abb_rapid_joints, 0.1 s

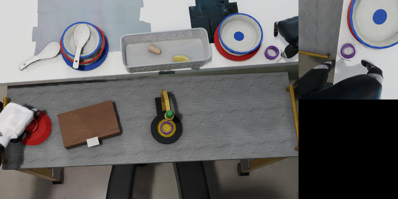R joints -65 -45 64 50 -19 -5 24, 594 -358 61, 0 -1 -100, 98 20 0, 53, tips -3 83 170, -4 154 178, -13 98 123, -34 102 116, -48 104 110. L joints -25 55 -46 25 41 -14 12, 419 362 -73, -1 -1 -100, 86 -50 -1, 47, tips 2 114 134, 1 186 137, 10 127 91, 27 127 89, 49 130 87. Camera 172 20 1004, 28 -1 -96, -4 -100 0
T_ROB_R: MoveAbsJ [-64.8,-45.3,64.4,49.5,-19.1,-4.6,23.5], vmax, fine, tool0;
T_ROB_R: g_MoveTo 52.5;
T_ROB_R: Set_thumb [-3.1,82.6,170.4];
T_ROB_R: Set_index [-3.9,154.5,178.2];
T_ROB_R: Set_middle [-13.3,97.9,123.1];
T_ROB_R: Set_ring [-33.6,101.5,116.1];
T_ROB_R: Set_little [-48.0,103.6,109.9];
T_ROB_L: MoveAbsJ [-24.8,54.6,-46.4,25.4,40.6,-13.7,11.5], vmax, fine, tool0;
T_ROB_L: g_MoveTo 46.8;
T_ROB_L: Set_thumb [1.9,114.4,134.3];
T_ROB_L: Set_index [1.1,185.7,137.3];
T_ROB_L: Set_middle [9.7,127.0,90.7];
T_ROB_L: Set_ring [27.3,127.2,89.2];
T_ROB_L: Set_little [48.8,130.0,87.0];

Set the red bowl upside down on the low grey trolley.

T_ROB_R: MoveAbsJ [-64.9,-45.3,64.5,49.5,-19.1,-4.6,23.6], vmax, fine, tool0;
T_ROB_R: g_MoveTo 58.8;
T_ROB_R: Set_thumb [-3.1,82.7,170.4];
T_ROB_R: Set_index [-3.9,154.3,178.2];
T_ROB_L: MoveAbsJ [-24.3,54.5,-46.4,25.2,40.5,-12.7,12.3], vmax, fine, tool0;
T_ROB_L: g_MoveTo 0.0;
T_ROB_L: Set_thumb [1.8,114.3,134.4];
